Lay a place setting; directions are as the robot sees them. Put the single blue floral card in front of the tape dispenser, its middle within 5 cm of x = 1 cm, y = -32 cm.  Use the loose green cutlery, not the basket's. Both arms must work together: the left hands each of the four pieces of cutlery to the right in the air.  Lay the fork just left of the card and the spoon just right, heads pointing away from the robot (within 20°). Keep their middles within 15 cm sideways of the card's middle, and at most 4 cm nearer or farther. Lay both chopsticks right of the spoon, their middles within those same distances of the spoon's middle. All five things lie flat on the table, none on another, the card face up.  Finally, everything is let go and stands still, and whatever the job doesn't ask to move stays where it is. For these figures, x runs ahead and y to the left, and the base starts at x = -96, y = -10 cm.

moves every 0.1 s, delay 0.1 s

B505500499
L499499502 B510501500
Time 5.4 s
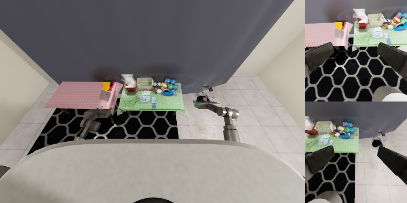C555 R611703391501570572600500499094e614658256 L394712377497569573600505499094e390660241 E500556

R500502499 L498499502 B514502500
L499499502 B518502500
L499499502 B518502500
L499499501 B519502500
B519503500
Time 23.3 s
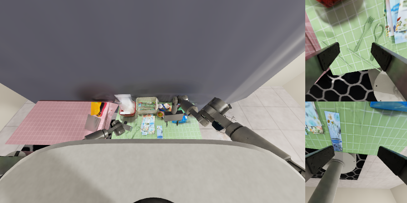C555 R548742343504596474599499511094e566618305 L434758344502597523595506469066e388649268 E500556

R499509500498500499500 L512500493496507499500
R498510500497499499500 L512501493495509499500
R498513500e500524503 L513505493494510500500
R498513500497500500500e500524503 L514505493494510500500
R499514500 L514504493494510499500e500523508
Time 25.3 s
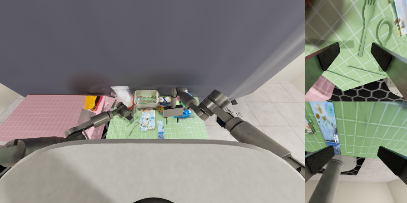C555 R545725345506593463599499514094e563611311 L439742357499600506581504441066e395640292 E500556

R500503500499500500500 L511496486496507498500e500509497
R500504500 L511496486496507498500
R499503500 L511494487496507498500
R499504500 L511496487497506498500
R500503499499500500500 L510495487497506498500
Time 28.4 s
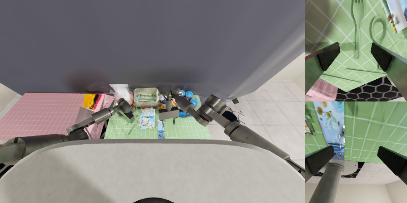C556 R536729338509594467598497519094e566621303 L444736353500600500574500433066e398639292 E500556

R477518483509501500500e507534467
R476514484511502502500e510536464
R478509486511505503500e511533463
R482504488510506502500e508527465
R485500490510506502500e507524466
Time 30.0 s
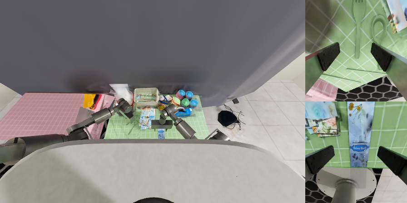C556 R519733328500600501600500501090e573646272 L444736353500600500574500433066e398639292 E500556

R501503499499499500495
R501503499
R501504500
R501504500
R501503499
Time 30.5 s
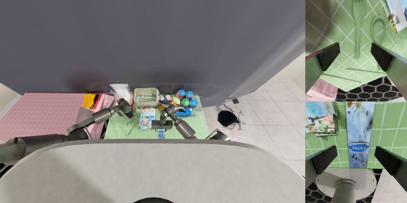C556 R519735327500600500600500500082e574646272 L444736353500600500574500433066e398639292 E500556

R501503500e506501503
R501504500e506501504
R502504499
R501503500
R501503500
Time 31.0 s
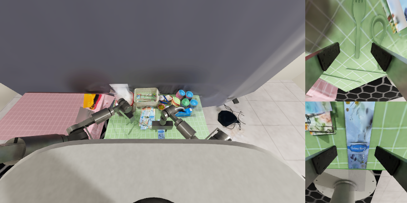C556 R520737327500600500600500501082e575646273 L444736353500600500574500433066e398639292 E500556

R501503499
R501503499
R501504500
R501504500
R501503499
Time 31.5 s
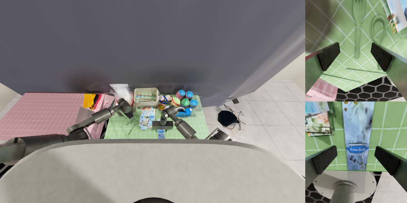C556 R520738327500600501600500501082e575647273 L444736353500600500574500433066e398639292 E500556

R501504499
R501504500e506500504
R501503500e506500504
R501503500
R501503500
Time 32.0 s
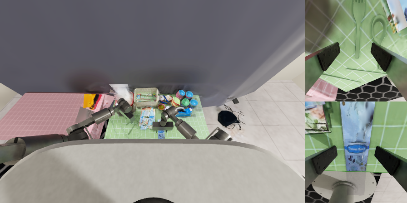C556 R521740326500600500600500501082e577647273 L444736353500600500574500433066e398639292 E500556

R501503500
R500503499
R500503500
R500503500
R500504500
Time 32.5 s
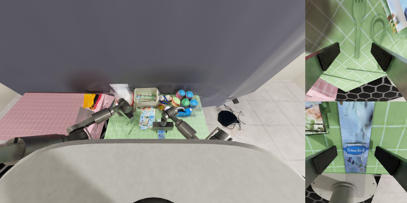C556 R521741327500600500600500501082e577647273 L444736353500600500574500433066e398639292 E500556

R500504500
R500503500
R500503500
R500504500
R500504500e504500504
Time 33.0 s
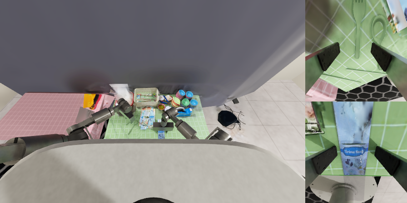C556 R522743327501600500600499500082e577647274 L444736353500600500574500433066e398639292 E500556

R500503500e504500504
R500503501
R500504500
R500500500
R500500500
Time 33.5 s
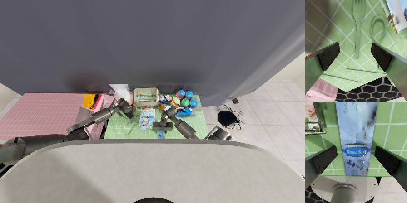C556 R521744327500600500600500500082e577646275 L444736353500600500574500433066e398639292 E500556

R501502500
hold
hold
R500500500500501500474
R500500500500501500474
R500501499500500500491
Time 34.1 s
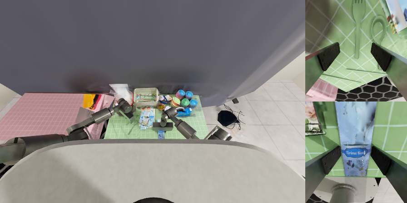C556 R521744327500600500600500500062e577646275 L444736353500600500574500433066e398639292 E500556

hold
R500490500
R500480500
R500488500500500500506
hold
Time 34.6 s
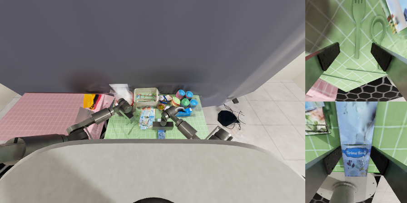C556 R521739327500600501600500501060e578647275 L444736353500600500574500433066e398639292 E500556

hold
hold
R513502501499500500500e508503498
R545504503498501501500e531510490
R583504506e556516479
R607501506500502500500e569516471
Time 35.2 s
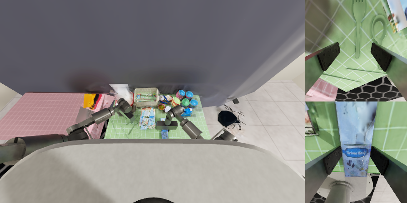C556 R534739328499600499600501500060e586649272 L444736353500600500574500433066e398639292 E500556

R610498504502502499500e566510470
R579497502502501498500e545505478
R534500499e518501492
R506500500
hold
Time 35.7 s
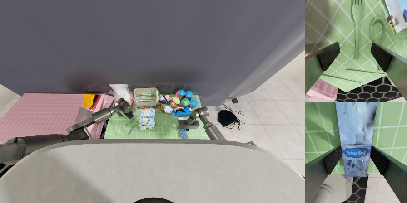C556 R572739330501600501600499499059e610653262 L444736353500600500574500433066e398639292 E500556

hold
hold
L501501501500500500464
R499501500 L502501502500500500464
R499502500 L501501502500500500484
L502501502
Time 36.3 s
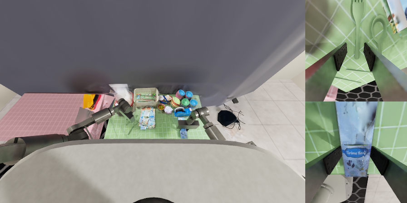C556 R572739330501600501600499499059e610653262 L444737353500600500574500433034e399639292 E500556

R500502499 L503502502
L503502502
R500502500 L503501503
L503501503
R500502500 L503501503
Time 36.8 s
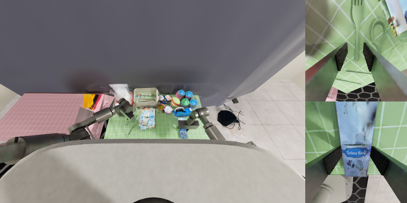C556 R572739330501600501600499499059e610653262 L445738354499600500574500433032e400638293 E500556

L503501502
R500502500 L503501502
L502502502
L502501502
R500502500 L502501502
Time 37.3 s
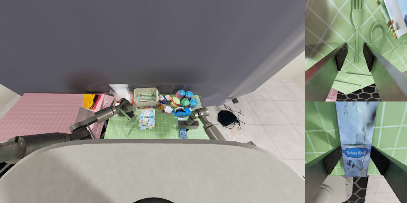C556 R572740330501600501600499499059e610653262 L446738355499600500574500433032e402637294 E500556

R500502500 L502502502
R500502500 L503502502
R500502500 L503502502
L503501503
R500502500 L503501503
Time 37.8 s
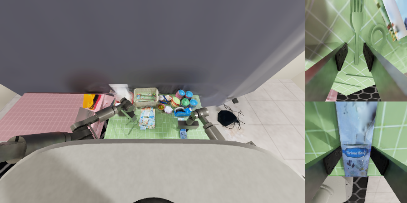C556 R572741330500600501600500499059e610653262 L447739356499600500574500433032e404636295 E500556

R500502500 L503501502
R500502500 L503502502
R500502500 L502502502500499500500
R500502500 L502501502
R500503500 L503502503
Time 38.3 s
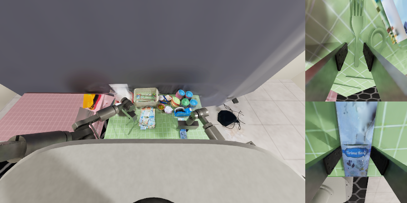C556 R572741330500600501600500499059e610653262 L448740357499600500574500433032e406635296 E500556

R500502500 L503502503
L503501502
R500502500 L501502501
R500502500 L501503500
R500502500 L501503500
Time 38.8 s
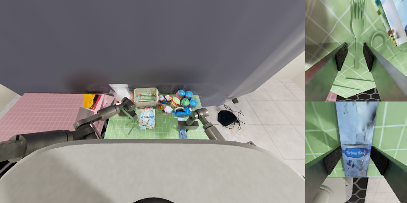C556 R572742330500600501600500499059e609653262 L449740358499600500575500434032e407634297 E500556

R500502501 L501503500
R500502500 L501503500
R500502500 L501503501
R500502500 L500504501
R500502500 L501503500
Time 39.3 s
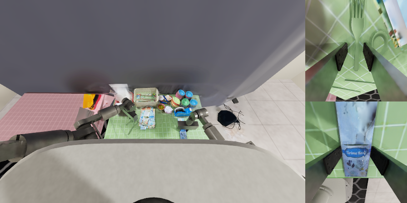C556 R572742330500600501600500499059e609653262 L449742358499600500575500434032e408634297 E500556

R499502500 L501503500
R500503500 L501504500
R500503500 L501503500
L501503501e500497504
L501503501e500497505
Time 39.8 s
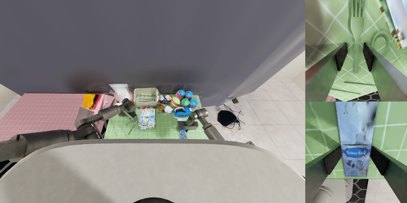C556 R572743330500600501600500499059e609653262 L449744358499600500575500433032e409634297 E500556

R500500500 L500500500
L500500500
hold
hold
hold
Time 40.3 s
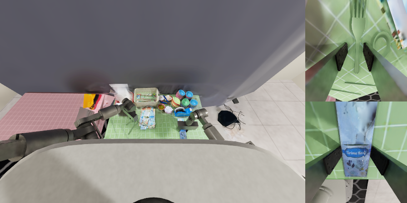C556 R571743330500600501600500499059e609653262 L449744358500600500575500434032e409633299 E500556

hold
R500500500500500500519 L501500500500500500469
R500500500500500500519 L500501500500500500469
R500501500500500500506 L500501500500500500488
L500500500500500500492
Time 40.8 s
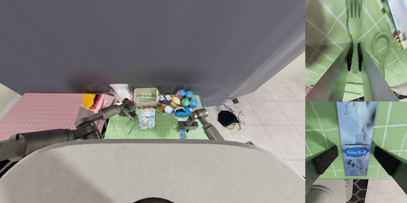C556 R571743330500600501600500499078e609653262 L449744359500600500575501433009e409633298 E500556

L500500500500500500492
L500501500500500500492
R496487499500498500500 L504489499500497500492
R492474498501497500500 L506476498499493500492
R483473496502495501500 L514476494498488500492
R474477494502492501500 L520481491498484500492
R472479493502491501500 L524481491498483500492
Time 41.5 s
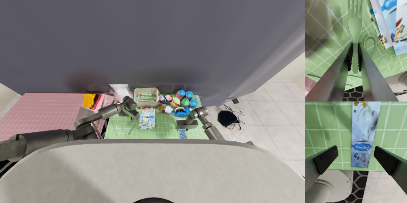C556 R566734329500600503600500505078e609653261 L454735356500600498584499446009e409634298 E500556

R471478493503491501500 L524481491497483500492
R471478493503491501500 L524481492497483500492
R471478493502491501500 L524480492498483500492
R471478494502492501500 L524480491498483500492e510496503
R471478494503492501500 L523481491498483500492e509495505
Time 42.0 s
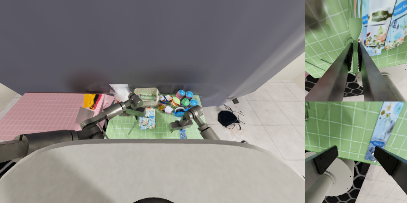C556 R550722324497600507598501522078e603654261 L466725352501600494597498477009e417633297 E500556

R471478493503491501500 L524481491497483500492
R471478493502491501500 L524480492497483500492
R471478494502491501500 L524480492498483500492
R471478494503491501500 L524481491498483500492e509495503
R471477493503491501500 L524481492498483500492e507493505
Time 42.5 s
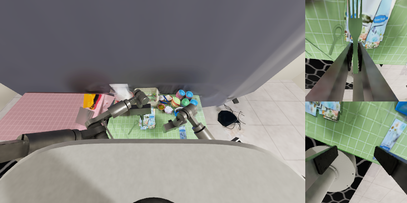C556 R535710320494599511593502538078e596653264 L479714347504599490599498512009e425631297 E500556

R471477493503491501500 L523481492498483500492
R471478494503492500500 L524480491498483500492
R471478494502492500500 L524480491497483500492
R473479494502491501500 L521483492497483499492e504493506
R477480495503491502500 L518485494498482499492e499494508
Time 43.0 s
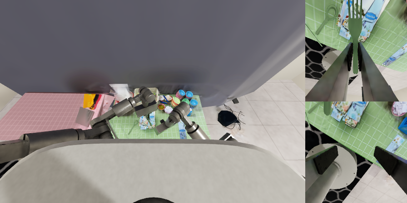C556 R519698317491599514585500552078e586651268 L492704342508599487589499545009e432628297 E500556

R486478501502493501500 L516474488499487500492
R493475506501495500500 L517463480499491500492
R494473508 L518460477499496500492
R494473508 L518460477e506493505
R496485505 L510477487e500494507
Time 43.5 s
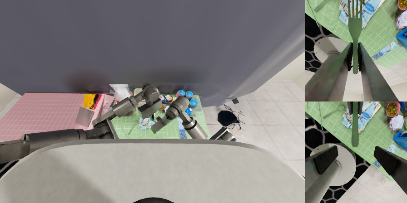C556 R513685318489598516580499560078e581647274 L502687333510599486579500561009e434627297 E500556

R498496502 L502494498
hold
hold
hold
R501501499500500500460
R500502500500500500460
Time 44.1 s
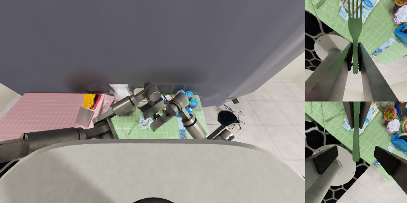C556 R512681320488598517580499560069e579645277 L504683331511598486580500560009e435626299 E500556

R500501500500500500460
R500500500500500500460
R500500500500500500473
R500500500500500500492
R500501500500500500492
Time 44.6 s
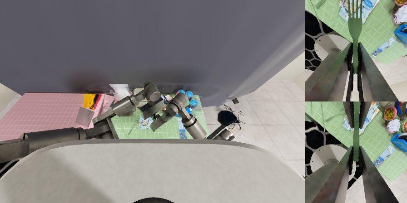C556 R512681320488598516580499561009e579645277 L504683331511598486580500560009e435625299 E500556

R500501500500500500492 L499500500500500500540
L500500500500500500540
L500500500500500500536
L500500500500500500514e496499504
Le496499504
hold
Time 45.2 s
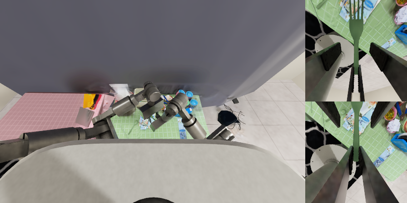C556 R512681320488598516580499561009e579646277 L503683331510599486580500560060e434625299 E500556

hold
hold
R502505501500502501492e503503497
R506517505500507502492e508508489
R513533509501513502492e514513479
R522547511501518503492e521517470
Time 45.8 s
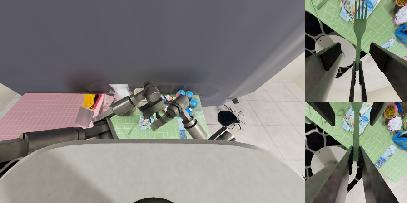C556 R513687321487598518583501555009e582648273 L503683331510599486580500560060e434625299 E500556

R531557510502522503492e526518462
R541564506503523501492e528517456
R549568500503522500492e530515452
R553565494503520499492e529511452
R553558488504516498492e528508454
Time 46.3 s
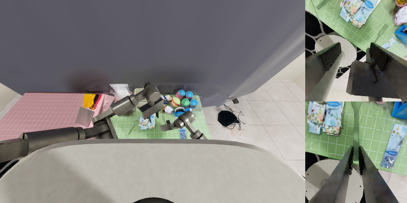C556 R533718325493596527598502517009e595656252 L503683331510599486580500560060e434625299 E500556

R547548486504513499492e525505460
R538536486503509499492e519502469
R523521491502505499492e510501482
R509508496e503500494
R502502499
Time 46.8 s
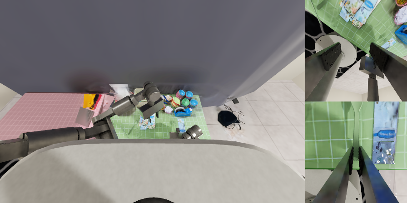C556 R553738319500594533600500499009e606658236 L503683331510599486580500560060e434625299 E500556

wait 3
L499502500e499502499
L497506502501502500500e497503499
L493512504501506499500e494505498
L489518505502509499500e490508497
L486523506502510499500e488509496
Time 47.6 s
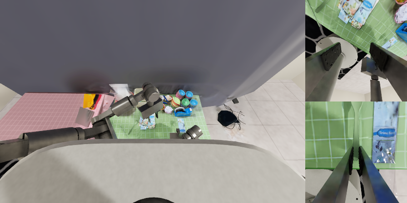C556 R553738319500594533600500499009e606658235 L501686332510599487584498555060e432627299 E500556

L482527507502512499500e486511495
L479531508503514499500e484512494
L476534508504516500500e482513493
L473535508504517500500e481513492
L470536507504518500500e479513492
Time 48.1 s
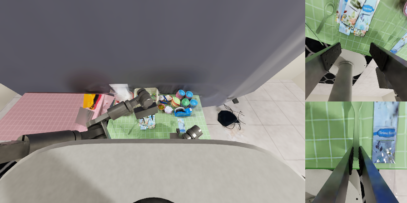C556 R553738319500594533600500499009e606658235 L491702337509599490595494530060e424632296 E500556

L469537506504519501500e479512491
L467537506504519501500e479512491
L466535505503519501500e479511490
L466534503503519502500e480510490
L468531502503518502500e481510490
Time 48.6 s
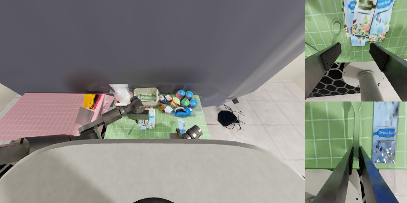C556 R553738319500594533600500499009e606658235 L473721340505600495600494492060e412638291 E500556

L469528502503517502500e482509490
L472525501502515502500e483507491
L475521500502513502500e485506493
L480517500502511501500e488505493
L485513499501508501500e492504495
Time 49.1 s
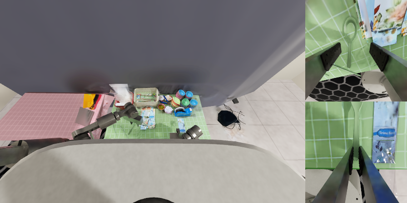C556 R553738319500594533600500499009e606658235 L459734341501600499593499463060e404642287 E500556

L491507499500504501500e496502498
L496502500e499501499
L500501500
hold
hold
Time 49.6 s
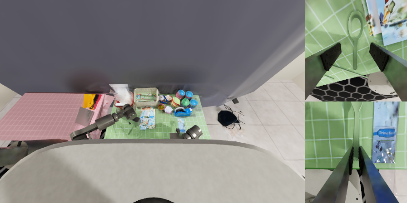C556 R553738319500594533600500499009e606658235 L455737341500600500591500458060e402643286 E500556

hold
hold
L500501500500500500475
R500502500 L499503499500500500475
R500503500 L499503499500500500492
R500502500 L499503499
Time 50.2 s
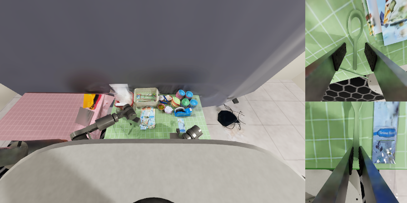C556 R553738319500594533600500499009e606658235 L455737341500600500591500458038e402643285 E500556

R500502500 L499503499e505504493
R499502500 L499504499e505505492
R500502500 L500504499
R501502500 L499502500
R500502500 L499502500
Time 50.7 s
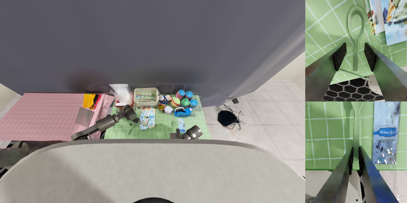C556 R553739319500594533600500499009e606658235 L455739340500600500591500458037e404644283 E500556

R500502500 L500503500500499500500
R500503500 L500504499
R500503500 L499504499
R500502500 L499503499
R500502500 L499503500
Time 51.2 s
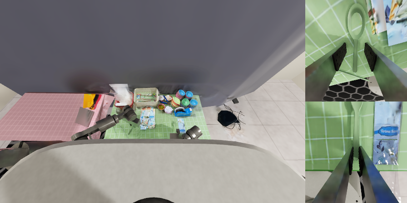C556 R553741319500594533600500499009e606658235 L454740340500600500591500458037e404644283 E500556

R500502500 L499504500
R500502500 L500503500
R500502500 L500502500
R500502500 L500503500
R500502500 L500503500
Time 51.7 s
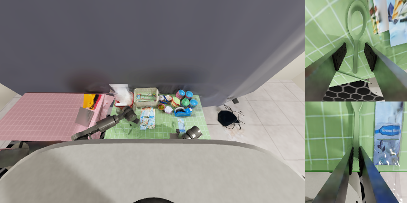C556 R553741319500594533600500499009e606658235 L454742340500600499591500459037e404644283 E500556

R500502500 L500503500
R500503500 L500504500
R500503501 L500504500
R500502500 L500503500
R500501500 L500502500
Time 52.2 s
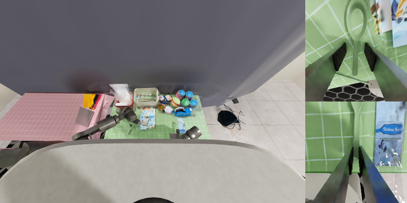C556 R554743319500594533600500499009e606658235 L454743340500600499591500459037e405644283 E500556

hold
hold
hold
hold
R499500500500500500536 L499501500500500500464
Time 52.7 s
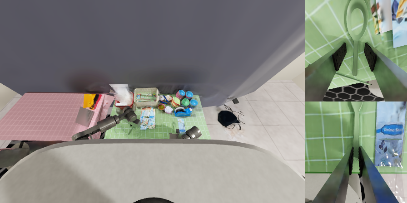C556 R553743319500594533600500499009e605658235 L454744340500600500591500459037e405644283 E500556

R500501500499500500536 L499501500500500500464
R500501500500500500521 L500501500500500500483
L500500500500500500492
L500500500500500500492
L500501500500500500492
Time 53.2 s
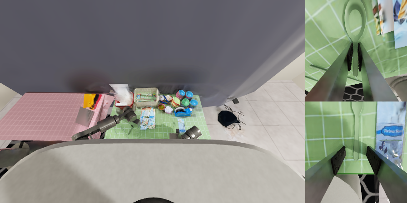C556 R553743320500594533600500499044e605658236 L454744341500600500591500459009e405644283 E500556

R496487500499498500500 L503489500500496500492
R493473500499496499500 L507476500499493500492
R484474498499493499500 L516477500498489499492
R476478498498490500500 L523482501497484499492
R474480499498489500500 L526483502497483500492
R474479499498489499500 L527482502497483500492
